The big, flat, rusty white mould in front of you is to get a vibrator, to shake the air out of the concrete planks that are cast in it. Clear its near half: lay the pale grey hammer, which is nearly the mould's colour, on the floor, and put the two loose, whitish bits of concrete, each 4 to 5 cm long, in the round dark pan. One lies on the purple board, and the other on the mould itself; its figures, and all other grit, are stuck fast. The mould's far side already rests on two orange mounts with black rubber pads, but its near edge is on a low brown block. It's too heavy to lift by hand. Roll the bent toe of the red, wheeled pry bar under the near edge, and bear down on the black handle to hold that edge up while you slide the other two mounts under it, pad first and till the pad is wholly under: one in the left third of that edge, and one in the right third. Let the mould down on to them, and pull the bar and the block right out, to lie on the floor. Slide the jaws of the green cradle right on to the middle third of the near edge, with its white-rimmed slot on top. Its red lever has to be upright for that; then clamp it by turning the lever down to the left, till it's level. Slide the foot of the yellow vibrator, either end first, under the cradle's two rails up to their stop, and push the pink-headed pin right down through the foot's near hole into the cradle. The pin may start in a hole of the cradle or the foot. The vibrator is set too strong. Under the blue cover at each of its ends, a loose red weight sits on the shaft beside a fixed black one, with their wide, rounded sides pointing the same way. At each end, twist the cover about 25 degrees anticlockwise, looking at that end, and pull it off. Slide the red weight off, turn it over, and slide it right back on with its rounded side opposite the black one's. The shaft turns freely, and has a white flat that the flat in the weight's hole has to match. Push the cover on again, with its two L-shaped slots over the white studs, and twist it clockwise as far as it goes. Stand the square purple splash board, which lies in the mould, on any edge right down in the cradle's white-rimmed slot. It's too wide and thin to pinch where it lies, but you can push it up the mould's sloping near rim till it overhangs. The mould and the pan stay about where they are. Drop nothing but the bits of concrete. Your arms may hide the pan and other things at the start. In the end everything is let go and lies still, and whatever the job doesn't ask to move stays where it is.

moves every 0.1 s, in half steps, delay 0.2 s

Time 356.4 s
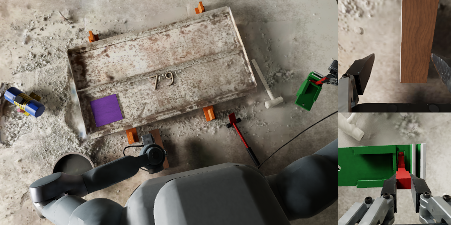C581 R668788340484598511547497588018e641655277 L479818253499600503595501532074e402711218

R421488515503486503490 L438486531507490504500
R423488515502486502490 L437486533505490503500
R423488515502486500490 L437486533505490503500
R425488516504486501490e510496482 L437486535507492506500
R423490513502486500490e510500482 L438486531507492504500
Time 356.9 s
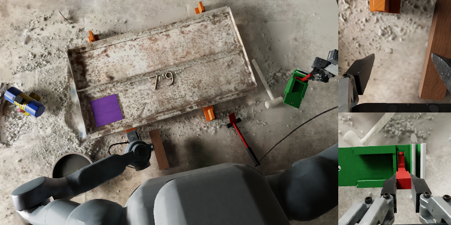C581 R650786343484598510535496593018e643650274 L463815260494600507592502539074e394703215

R421490513502488500490 L438484531507492504500
R420490508502488502490 L434486530507490506500
R423488505503488503490 L439486531507490504500e485476478
R425488503504486501490 L435486532507490504500e485476476
R424490501502488500490 L434488528505492503500
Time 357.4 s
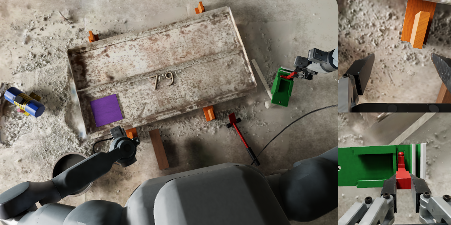C581 R632784344484598509524495597018e644649272 L446812266490599512589504546074e389695211

R422490499502488500490 L434490528505492505500
R421490496502488500490 L431488531507490506500
R421490496502488500490 L433488532507490504500
R422490492502488500490e503508495 L429488531507490506500
R423492488504490501490e504510493 L429486531507492506500
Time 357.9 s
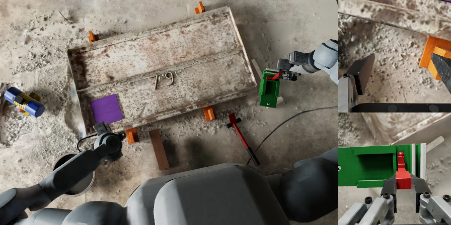C581 R614783341484598508514494599018e644648272 L430809273486598515585504553074e385688208

R424494481502490502490 L434486530507492506500
R430496474500490502490 L432488529505490505500e495488485
R427494477502492500490 L433488532505490503500e497490485
R429494478502492500490 L430488529507490506500
R428494473502490500490 L430488527507492506500
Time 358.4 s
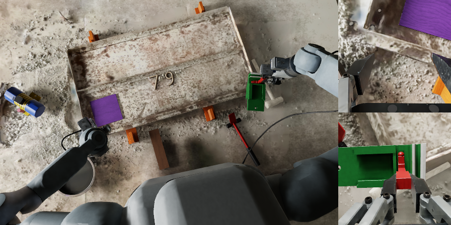C581 R597782336484598508506493600018e644648272 L413806280481596519580505560074e383683205

R429494471502492500490 L432488528507492506500
R429496467502492502490e497512503 L428486529505490505500
R430496465500492502490e497514505 L432488529505490503500
R432498464500494500490 L427486532507490506500
R431498468502492500490 L430486529507490506500
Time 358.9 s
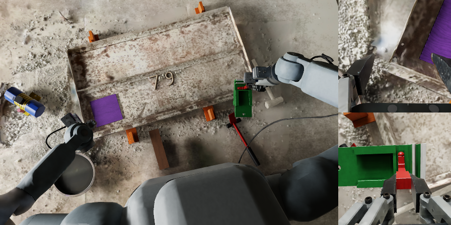C581 R581782327484598508500492600018e643649275 L397804286476595521575505566074e382680204

R430496464500492502490 L432486529507492506500
R432496464500494502490 L428486529507492506500
R432498466500494500490 L430486529505490505500
R432498464500492500490 L428486529505490505500e503506497
R431498462500492502490 L429486531507490506500e503510497
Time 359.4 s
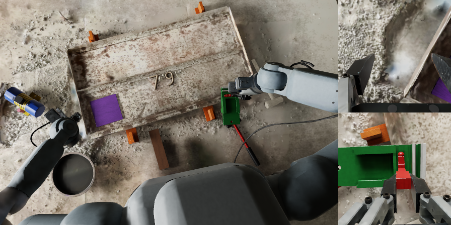C581 R565782319484598508494491599018e640652280 L380801292470592524570505572074e381678204

R433498462500494502490 L431488525507490504500
R432498464502492500490 L433488526505492503500
R432496464502492500490 L428486527505490505500
R433496462500494502490 L431486531507490506500
R435498462500494502490 L434488530507492506500
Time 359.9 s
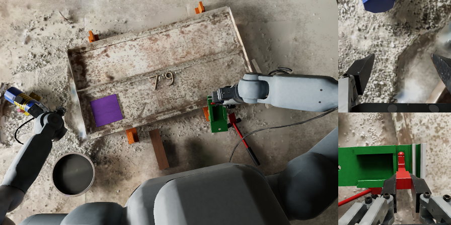C581 R549782310484598508488490599018e632653289 L363798299464590525564504577074e382679204

R438498467500492498490e421464576 L430486529507492506500
R440498468500492498490e416470571 L430486527507490504500
R437496469502490500490 L441486523505492503500
R438496467502492500490 L452490520503494503500e506518508
R436498465500492500490e415488550 L459490519503494503500e506520508
